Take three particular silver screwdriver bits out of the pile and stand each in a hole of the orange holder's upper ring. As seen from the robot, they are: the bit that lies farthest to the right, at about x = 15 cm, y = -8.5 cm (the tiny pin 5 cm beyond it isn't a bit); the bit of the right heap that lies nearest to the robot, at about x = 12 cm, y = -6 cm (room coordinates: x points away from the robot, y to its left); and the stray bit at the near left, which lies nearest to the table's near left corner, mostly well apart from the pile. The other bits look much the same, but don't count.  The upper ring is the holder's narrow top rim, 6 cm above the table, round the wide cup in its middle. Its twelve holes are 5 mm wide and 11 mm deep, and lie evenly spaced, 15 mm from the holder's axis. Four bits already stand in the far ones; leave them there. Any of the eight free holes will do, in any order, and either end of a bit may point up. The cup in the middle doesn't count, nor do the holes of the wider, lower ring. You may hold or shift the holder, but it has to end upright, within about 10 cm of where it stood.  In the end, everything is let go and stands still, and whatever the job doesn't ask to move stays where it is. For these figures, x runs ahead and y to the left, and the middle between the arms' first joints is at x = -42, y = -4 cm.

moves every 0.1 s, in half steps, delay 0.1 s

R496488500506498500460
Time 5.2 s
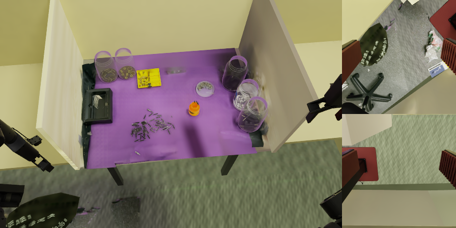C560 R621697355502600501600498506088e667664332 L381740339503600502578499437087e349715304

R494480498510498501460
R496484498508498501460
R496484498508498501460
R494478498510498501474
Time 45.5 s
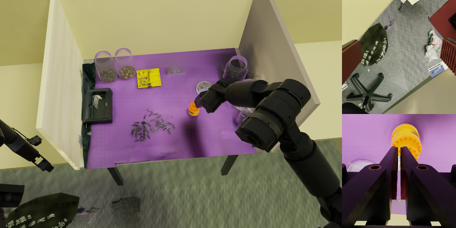C560 R531764412488592537404499471003e558620326 L381740339503600502578499437087e349715304

hold
hold
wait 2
R500504498e492504495
R500514496e486510495
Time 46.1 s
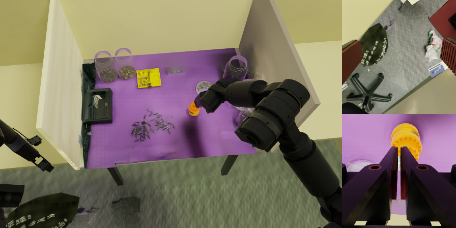C560 R530764413488592537404499471003e558620326 L381740339503600502578499437087e349715304

R500516496e488510497
R502508498e494506500
hold
hold
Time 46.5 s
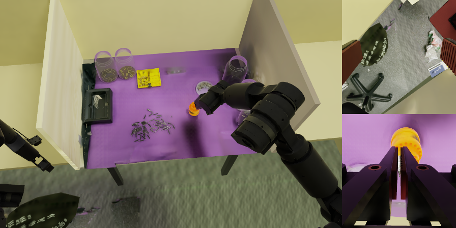C560 R531766412488592537404499471003e556622326 L381740339503600502578499437087e349715304

hold
hold
Re496502498
R500504500e498502500
R500504500e500502502
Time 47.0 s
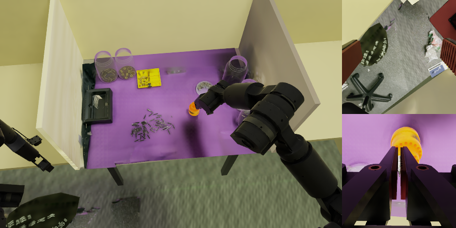C560 R531766412488592537404499472003e556622326 L381740339503600502578499437087e349715304

Re500502502
hold
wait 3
R498498500e496500496
R496492498e497496494
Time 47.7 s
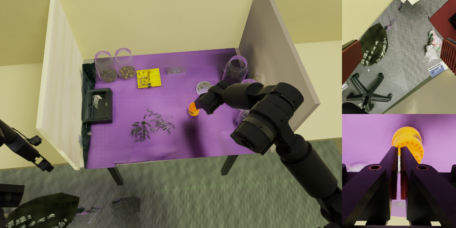C560 R531767412488592537404499471003e556622326 L381740339503600502578499437087e349715304

R496492496e499494494
R498496500e498496496
R500498500
hold
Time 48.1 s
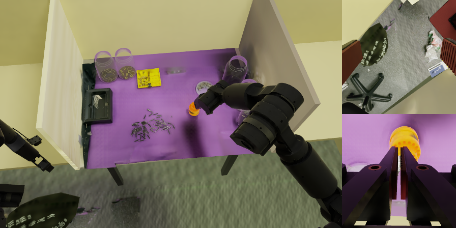C560 R530766412488592537404499471003e555622325 L381740339503600502578499437087e349715304

hold
hold
hold
R502502500e496502498
R504504502e498504502
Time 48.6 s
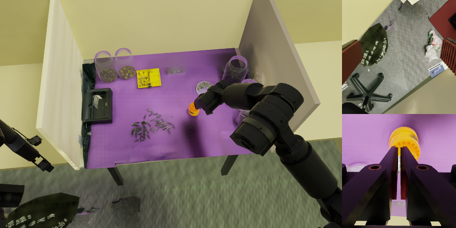C560 R530766412488592537404499471003e555622325 L381740339503600502578499437087e349715304

R504504502e502502504
Re502502502
hold
hold
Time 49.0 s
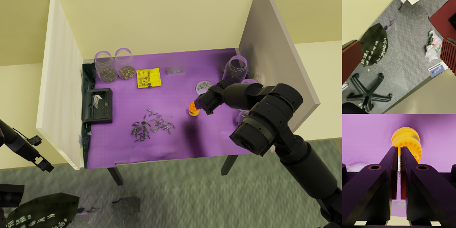C560 R531766412488592537404499471003e555622325 L381740339503600502578499437087e349715304

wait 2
R500502500e496502498
R498502502e496504500
Re500502502
Re500502502
hold
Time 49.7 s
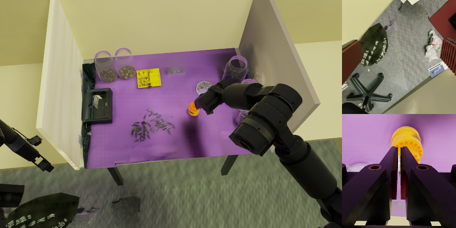C560 R531766412488592537404499471003e555622325 L381740339503600502578499437087e349715304

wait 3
Re496502498
R500502500e496502498
R500502498e498502500
Re498500500
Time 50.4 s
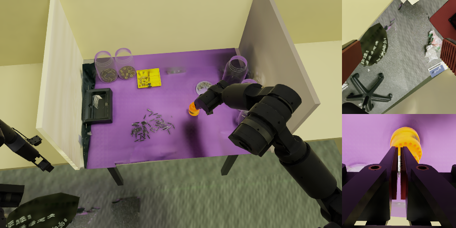C560 R531766412488592537404499471003e554622325 L381740339503600502578499437087e349715304

hold
hold
hold
hold
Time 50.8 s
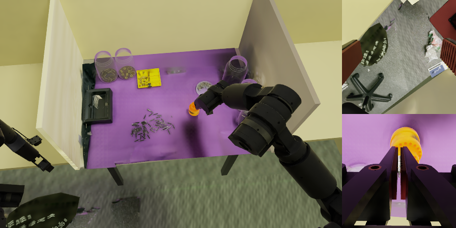C560 R530767412488592537404499471003e554623325 L381740339503600502578499437087e349715304

R500502500e496502498
R500504500e498504500
Re500502502
Re500502502
hold
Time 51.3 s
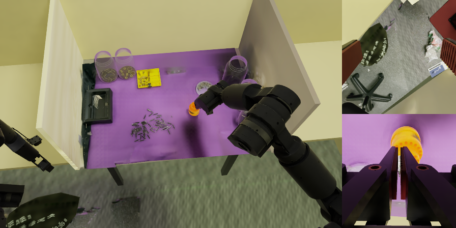C560 R531767412488592537404499471003e554623325 L381740339503600502578499437087e349715304

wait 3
Re494502498
R500502498e494502498
R500504498e496502498
Re498502500
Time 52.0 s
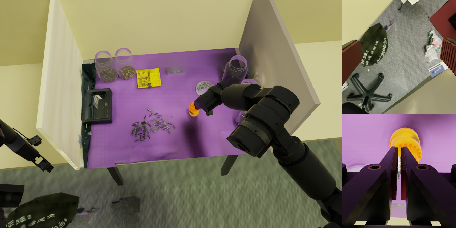C560 R530767412488592537404499471003e553623325 L381740339503600502578499437087e349715304

hold
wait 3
R500500500500500500507
R500500500500500500507
R500500500500500500506
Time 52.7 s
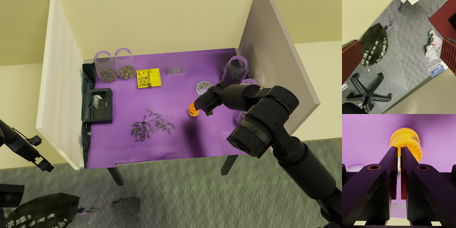C560 R530767412488592537404499471005e553623325 L381740339503600502578499437087e349715304

hold
hold
hold
R502492496
R503484492
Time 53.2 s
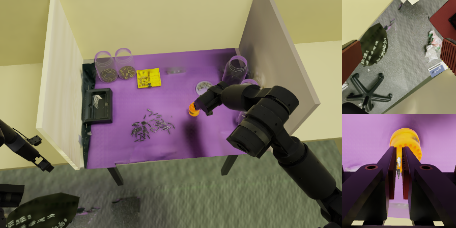C560 R530767412488592537404499471006e553623324 L381740339503600502578499437087e349715304

R501478492
R501474492
R503474490500500500507
R503476490500500500507
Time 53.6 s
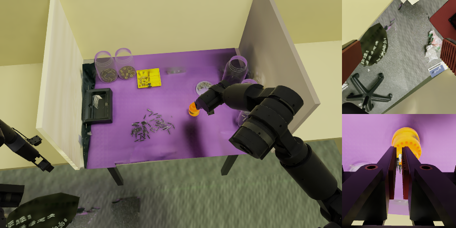C560 R531762410488592537404499471008e554619322 L381740339503600502578499437087e349715304

R503474490500500500505
R501472490
R500484494
R500484498
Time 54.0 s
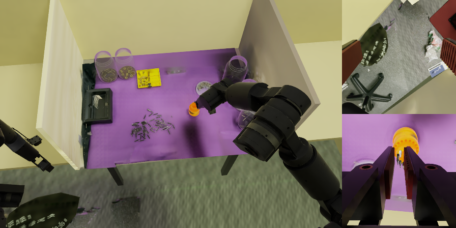C560 R532757408488592538404499471011e555615319 L381740339503600502578499437087e349715304

R500476500
R498470500
R498470500
R500482502e516484501
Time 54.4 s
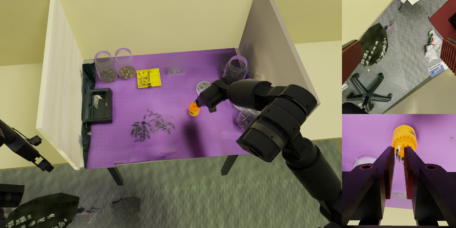C560 R532753408488592537404499471011e557612318 L381740339503600502578499437087e349715304

R500494500e514492505
hold
hold
hold
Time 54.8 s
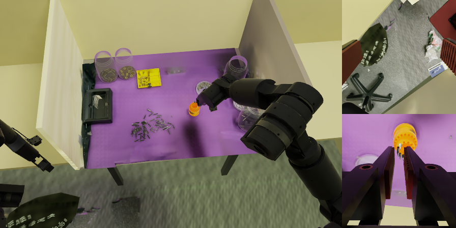C560 R532752408488592537404499471011e558611318 L381740339503600502578499437087e349715304

hold
R496502500e496502500
R486508499500504504500e496506502
R472516498499510512500e496508506
R458524493501512516500e495512510
R449530490498518522500e495516514
R439536485496518526500e493522515
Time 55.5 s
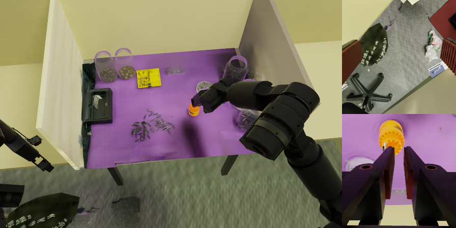C560 R523756407481590538403487481011e557614320 L381740339503600502578499437087e349715304

R431540484496524530500e492526519
R423542480495528534500e492530521
R420542475493530538500e492532521
R420540471489534541500e492536523
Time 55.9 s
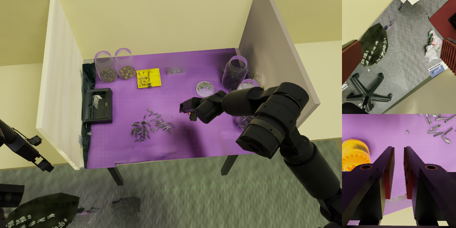C560 R507764404466585541408462503011e555619324 L381740339503600502578499437087e349715304

R420538469486538543500e492538523
R424536468486538545500e490542523
R431532466482544549500e492544523
R439528465480544549500e492546523
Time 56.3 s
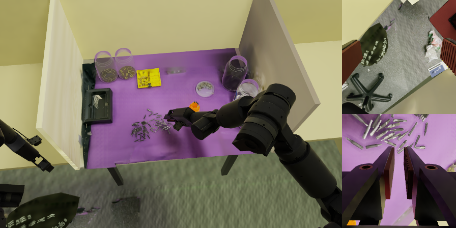C560 R491770398451575545433435535011e554628329 L381740339503600502578499437087e349715304

R447522465478548548500e492548521
R457518466478548548500e492550521
R466514469476550552500e494552520
R481514468476548550500e495554518
